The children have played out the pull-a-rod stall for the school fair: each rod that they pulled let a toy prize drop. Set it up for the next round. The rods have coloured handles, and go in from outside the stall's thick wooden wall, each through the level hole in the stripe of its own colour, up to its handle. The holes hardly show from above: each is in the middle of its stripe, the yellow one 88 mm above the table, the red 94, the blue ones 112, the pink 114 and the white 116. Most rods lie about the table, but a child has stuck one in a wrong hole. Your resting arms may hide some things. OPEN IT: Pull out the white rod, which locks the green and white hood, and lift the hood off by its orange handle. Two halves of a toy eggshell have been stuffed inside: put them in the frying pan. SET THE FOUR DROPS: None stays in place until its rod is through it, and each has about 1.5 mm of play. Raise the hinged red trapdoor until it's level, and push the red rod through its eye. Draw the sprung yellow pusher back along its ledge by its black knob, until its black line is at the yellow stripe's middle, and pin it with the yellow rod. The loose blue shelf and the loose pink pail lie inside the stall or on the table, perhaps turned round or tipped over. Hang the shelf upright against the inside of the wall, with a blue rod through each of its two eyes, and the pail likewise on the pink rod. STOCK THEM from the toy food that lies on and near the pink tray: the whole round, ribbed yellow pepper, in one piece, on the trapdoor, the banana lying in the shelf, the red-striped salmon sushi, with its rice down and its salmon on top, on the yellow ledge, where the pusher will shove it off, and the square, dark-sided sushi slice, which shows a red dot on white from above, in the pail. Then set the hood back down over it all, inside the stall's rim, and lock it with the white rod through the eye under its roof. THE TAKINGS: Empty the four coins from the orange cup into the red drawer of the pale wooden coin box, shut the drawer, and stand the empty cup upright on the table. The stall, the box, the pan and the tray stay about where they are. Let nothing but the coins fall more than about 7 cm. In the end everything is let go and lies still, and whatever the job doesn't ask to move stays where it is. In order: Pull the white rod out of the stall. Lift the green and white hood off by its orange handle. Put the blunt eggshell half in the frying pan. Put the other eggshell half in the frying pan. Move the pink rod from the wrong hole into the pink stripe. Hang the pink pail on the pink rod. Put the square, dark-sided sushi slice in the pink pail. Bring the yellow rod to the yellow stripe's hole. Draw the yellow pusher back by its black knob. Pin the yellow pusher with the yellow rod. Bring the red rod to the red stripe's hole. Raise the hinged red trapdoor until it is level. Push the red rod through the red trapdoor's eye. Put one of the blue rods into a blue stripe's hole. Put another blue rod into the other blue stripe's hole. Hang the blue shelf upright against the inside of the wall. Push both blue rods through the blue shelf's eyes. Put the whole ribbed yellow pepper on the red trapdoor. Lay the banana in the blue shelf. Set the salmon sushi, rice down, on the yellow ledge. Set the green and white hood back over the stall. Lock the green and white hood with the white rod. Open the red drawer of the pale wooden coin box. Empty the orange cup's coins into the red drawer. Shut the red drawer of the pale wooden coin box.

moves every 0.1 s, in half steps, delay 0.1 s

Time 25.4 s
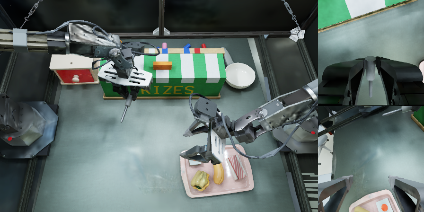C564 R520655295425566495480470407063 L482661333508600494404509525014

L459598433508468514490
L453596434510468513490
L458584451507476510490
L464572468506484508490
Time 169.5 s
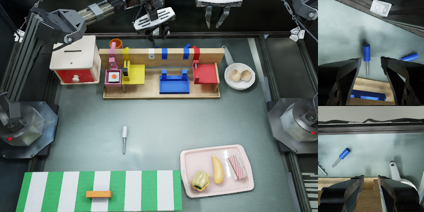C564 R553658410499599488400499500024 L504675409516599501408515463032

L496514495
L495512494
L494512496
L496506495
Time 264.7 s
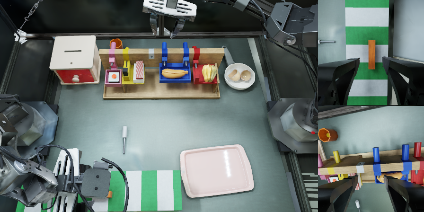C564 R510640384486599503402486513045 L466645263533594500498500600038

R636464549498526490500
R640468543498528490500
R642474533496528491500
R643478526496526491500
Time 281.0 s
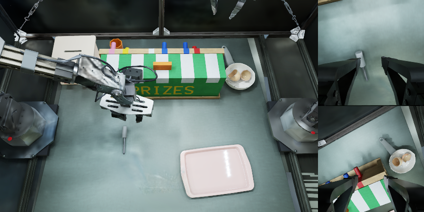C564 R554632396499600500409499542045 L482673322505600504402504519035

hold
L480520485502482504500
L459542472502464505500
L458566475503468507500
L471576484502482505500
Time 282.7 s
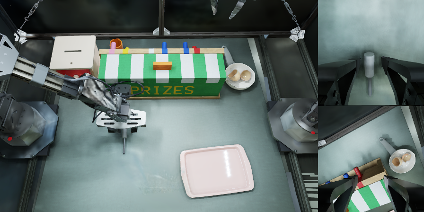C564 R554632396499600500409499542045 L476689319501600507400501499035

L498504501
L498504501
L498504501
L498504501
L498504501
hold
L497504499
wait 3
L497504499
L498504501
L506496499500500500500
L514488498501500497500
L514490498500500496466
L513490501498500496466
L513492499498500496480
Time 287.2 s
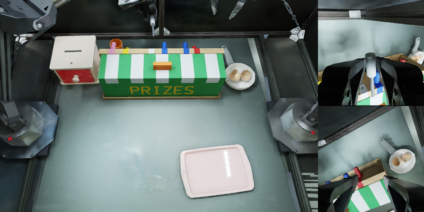C564 R554632396499600500409499542045 L499650410541591498409541499015

L500542491504502494490
L507516471
L506504460503500497490
L508484470
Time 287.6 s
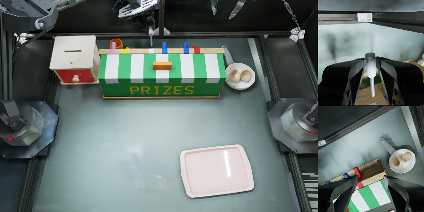C564 R554632396499600500409499542045 L497665411542591498409542499015

L508474483
L505472496
L500470500
L502472499
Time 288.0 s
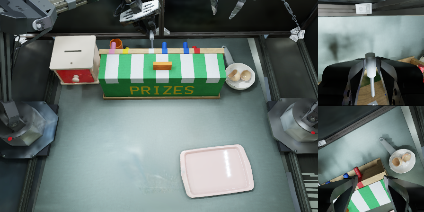C564 R554632396499600500409499542045 L498666408542591498409542499015

L502478499
L502488499
L500494500
hold
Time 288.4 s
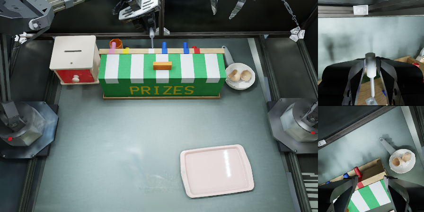C564 R554632396499600500409499542045 L498662408544590500410544500015

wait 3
L500498496500504500490
L499498494
L501498488498508501490
L501502487499510503490
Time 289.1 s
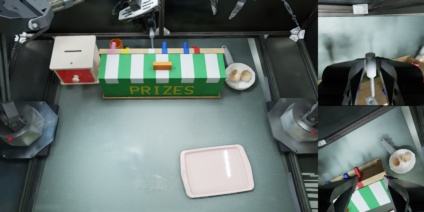C564 R554632396499600500409499542045 L498662408544590499410544500015

L501498488501508502490
L503500488
L503502488
L501502488
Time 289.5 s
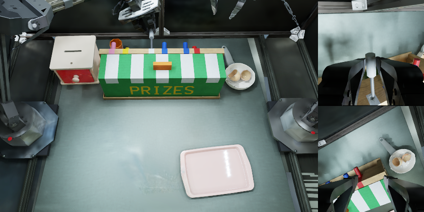C564 R554632396499600500409499542045 L498662406543590497410543502015

L501502488
L501502487500500500490
L502502486
L502502486
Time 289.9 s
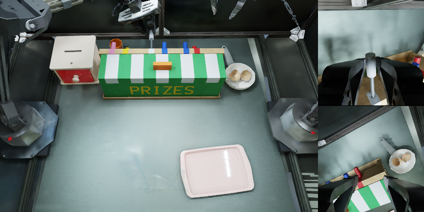C564 R554632396499600500409499542045 L498662404543590497410543502015

L502504484
L504502479500504500490
L504502480
L507502481
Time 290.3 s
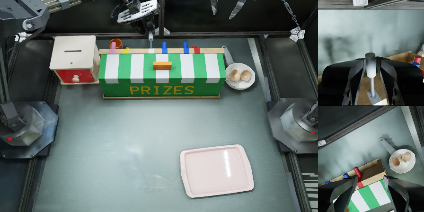C564 R554632396499600500409499542045 L497662404544590499410544501015

L507502481
L507504481498506501490
L507502481
L509502481498506501490
L508502483
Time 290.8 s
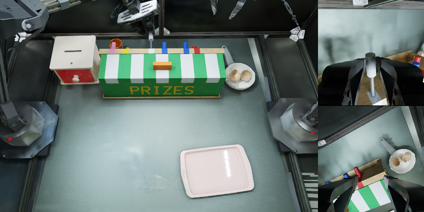C564 R554632396499600500409499542045 L498662403544590498410544502015

hold
L498498505
L498498505
L499500507
L500500504
hold
L500500504
L500500504
L500498504
L500500504
L499500503
L500498504
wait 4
L500500496
L499500492
L498498486
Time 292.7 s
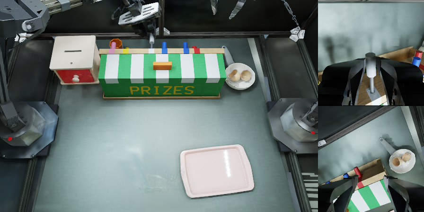C564 R554632396499600500409499542045 L499662401544590497410544504015

L500500480
L500500480
L500500480
L501502482
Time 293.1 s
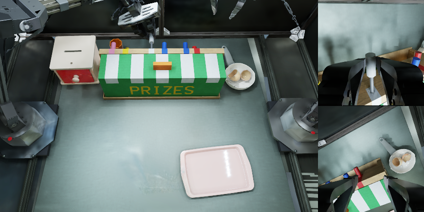C564 R554632396499600500409499542045 L498662401544590498410544503015

L500502485
L502500484
L502500484
L501500487
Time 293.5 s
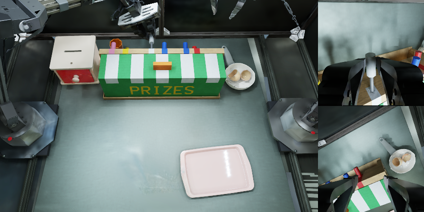C564 R554632396499600500409499542045 L498662400544590498410544503015

L500500489
L498502496
hold
hold
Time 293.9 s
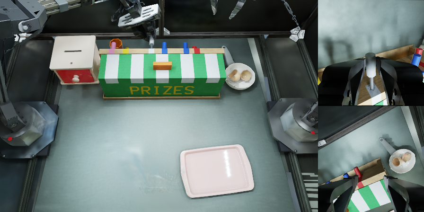C564 R554632396499600500409499542045 L498662398544590497410544504015

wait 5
L500502500500500500514
L500500500500500500510
L501502502500500500507
hold
hold
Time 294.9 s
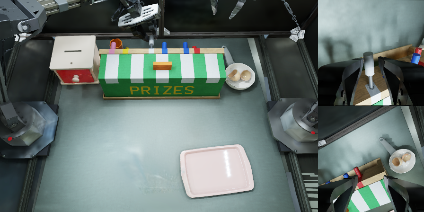C564 R554632396499600500409499542045 L499662398544590497410544504024

hold
L498504501
hold
L496510535501498502500
L492518569
L484524582
L474528579
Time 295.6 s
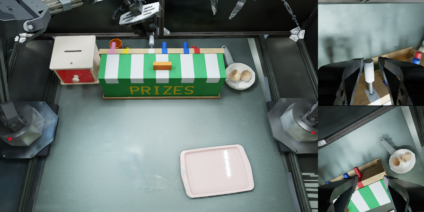C564 R554632396499600500409499542045 L499663403543590497410543504024

L470518542
L473512503
L489508474
L503494463
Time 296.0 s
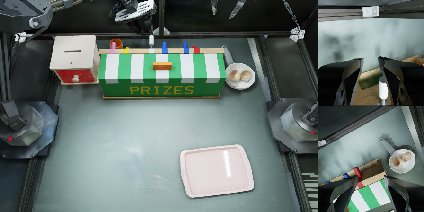C564 R554632396499600500409499542045 L494667409542590497410543502024

L510488463
L508490464
L503490472
L499492474
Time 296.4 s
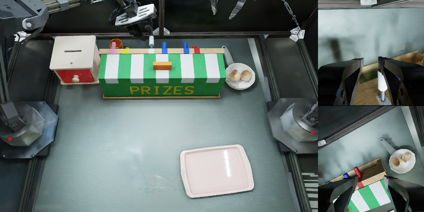C564 R554632396499600500409499542045 L494666404543590498410543503024

L501494478
L502496486
L504498489
L502500490
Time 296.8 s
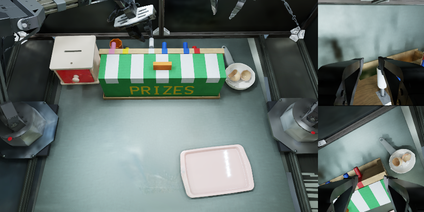C564 R554632396499600500409499542045 L494665402543590498410543503024

L503498492
L503498492
L504498494
L504498494
L502500495
L500500496
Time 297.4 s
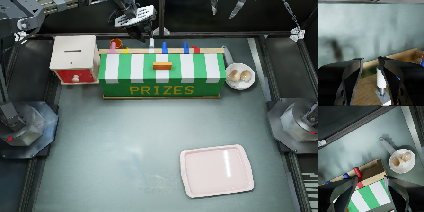C564 R554632396499600500409499542045 L494665401543590498410543503024

hold
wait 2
L500498496
L500496489
L500498485
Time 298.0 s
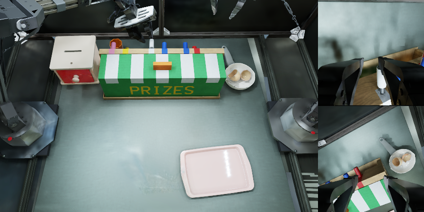C564 R554632396499600500409499542045 L494665400543590498410543503024

L502496484
L501494487
L500494489
L498498496
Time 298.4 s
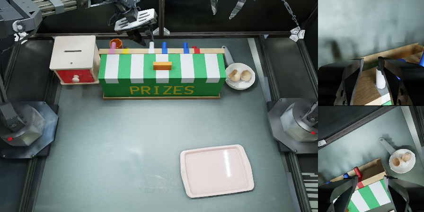C564 R554632396499600500409499542045 L495665396543590497410543504024

L498498501
hold
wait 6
L494476525
L486456548502498499500
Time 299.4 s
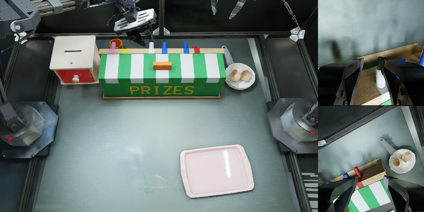C564 R554632396499600500409499542045 L495664396543590498410543503024

L474430540503496501519
L462416528502494505519
L442430469506492519511
L429446416507492530500
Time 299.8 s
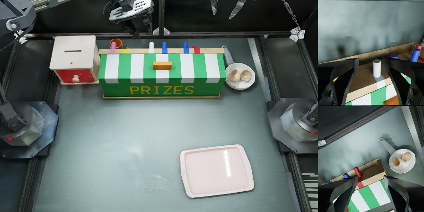C564 R554632396499600500409499542045 L490654398540592498408540502042

L416468391511492534500
L404484389514492535500
L388494408520490535500
L376500420524490533500
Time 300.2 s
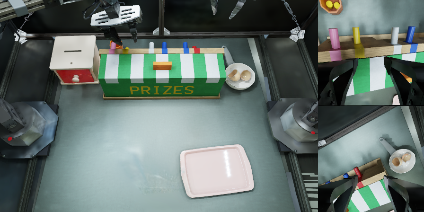C564 R554632396499600500409499542045 L479646381525597505403525499043

L369516432527490530500
L367526439530490528500
L367550457534490526500
L370568469537492523500
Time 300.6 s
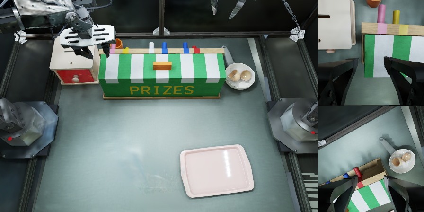C564 R554632396499600500409499542045 L454646365506597524400508494043

L382594481536496517500
L395608486533500514500
L419600490523504512500
L438588493516508511500
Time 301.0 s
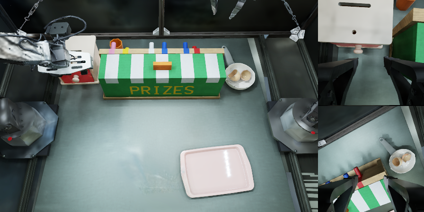C564 R554632396499600500409499542045 L435660359500590543400504492043

L462554499509504509500
L479532503504502509500
L491516504501500508500
L492514506500500509500
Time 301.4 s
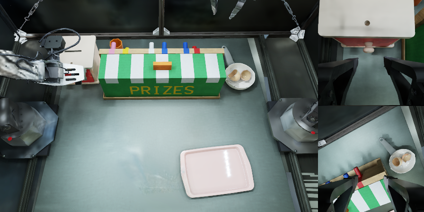C564 R554632396499600500409499542045 L430667358501588548400504495043

L491514504500500509500
L492512506500500509500
L495510502499500507500
L495506502
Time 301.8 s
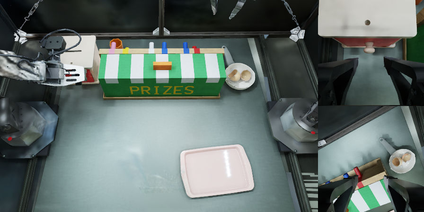C564 R554632396499600500409499542045 L429668358500588548400502495043

L495504504
hold
hold
hold
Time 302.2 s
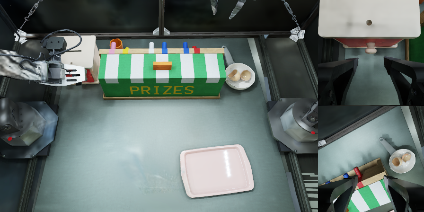C564 R554632396499600500409499542045 L429669358498588548400500495043

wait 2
L496526515501498502500
L492552530499496503500
L496552530500498500500
L502542523
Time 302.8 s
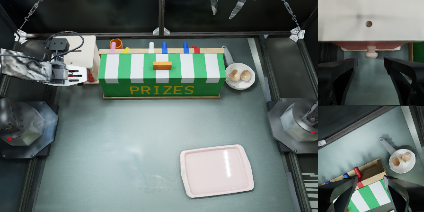C564 R554632396499600500409499542045 L428674362497588548400499495043

L503522512
L502510504
L498504501
hold
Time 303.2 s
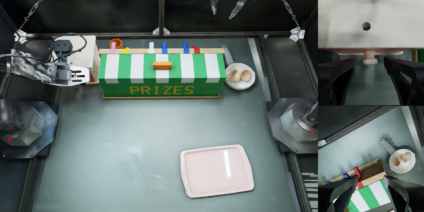C564 R554632396499600500409499542045 L429678364497588548400499495043

hold
hold
hold
hold
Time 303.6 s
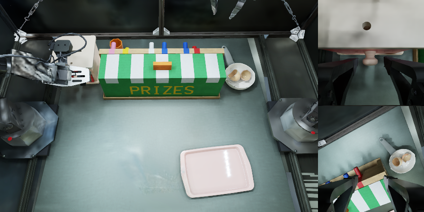C564 R554632396499600500409499542045 L429678364497588548400499495043

L500498500501500497495
L500498500502500499495
L500498500502500499490
L499500498500502500490
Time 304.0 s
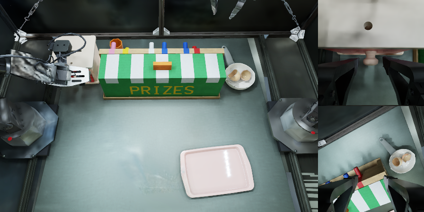C564 R554632396499600500409499542045 L428678364497587548400500494037

L502498499500502500490
L500500500500500500490
L502500499500500500490
L502500499500502500490
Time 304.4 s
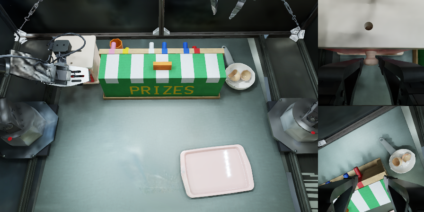C564 R554632396499600500409499542045 L428678364498587549400500494024

L500500500500502500490
L500500500500500500495
L500500500500500500495
L506498473500502500495
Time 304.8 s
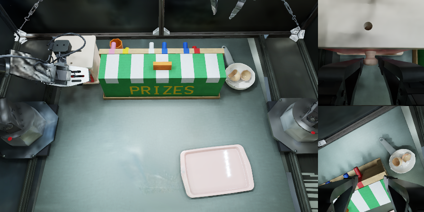C564 R554632396499600500409499542045 L428678364498587549400500494023

L509496448499504498505
L508498431
L508498431497504499500
L505498434
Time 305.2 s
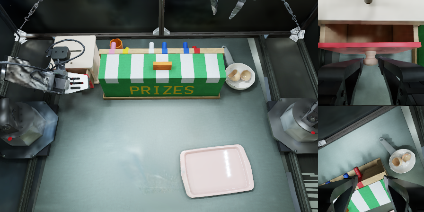C564 R554632396499600500409499542045 L429678356498588548400501495023

L506498436
L509498437
L514498439498502501500
L506500454499500503500
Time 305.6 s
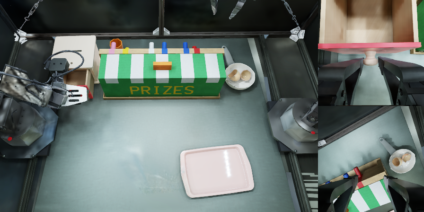C564 R554632396499600500409499542045 L430678346498588547400501495023

L497502469
L497500484
L498500495
hold
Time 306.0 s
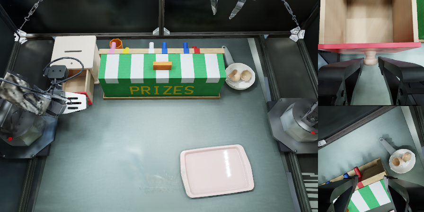C564 R554632396499600500409499542045 L430678339498588547400500496023

hold
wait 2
L497500499501496502518
L497500499501498502518
L502500499501498502511
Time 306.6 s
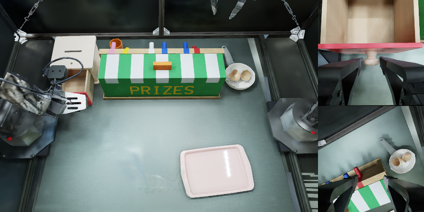C564 R554632396499600500409499542045 L429678339497588547400499495033

hold
L504498500
L506498499
L504498500
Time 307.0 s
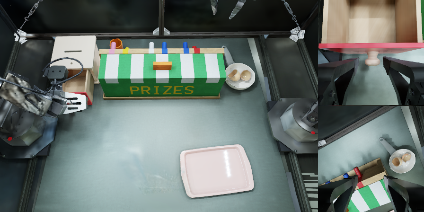C564 R554632396499600500409499542045 L429678339496588547400498494039

hold
hold
L502478490499502498500
L503456481
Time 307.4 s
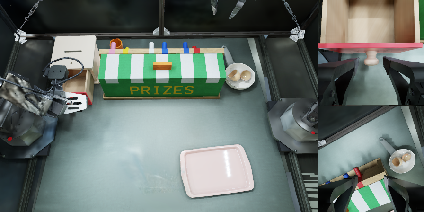C564 R554632396499600500409499542045 L430678339496588547400499494039

L509432476498498501524
L513420475496494502524
L533406500489480514513
L553398526479468522500
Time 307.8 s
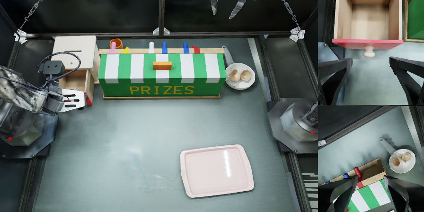C564 R554632396499600500409499542045 L432666335494589546400497492062

L574404561473472528500
L586416580468484527500
L588436599466498522500
L583450612466504517500
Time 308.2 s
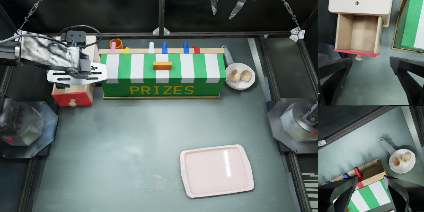C564 R554632396499600500409499542045 L445651345473592529404477484063

L569468629466508511500
L558478638466510507500
L540490647466514502500
L528498650464516498500
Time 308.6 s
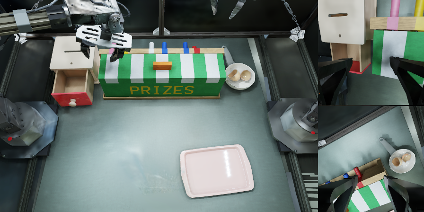C564 R554632396499600500409499542045 L457647364466593512406467495063

L514518647459524496500
L507534642454532494500
L506560620443544490500
L505578599437552487500
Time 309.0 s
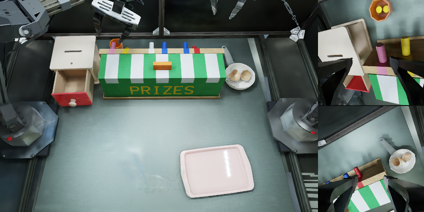C564 R554632396499600500409499542045 L461654393465593488409469526063

L502576569445548485500
L498562549453538484500
L503542531464532483500
L508534518470528483500
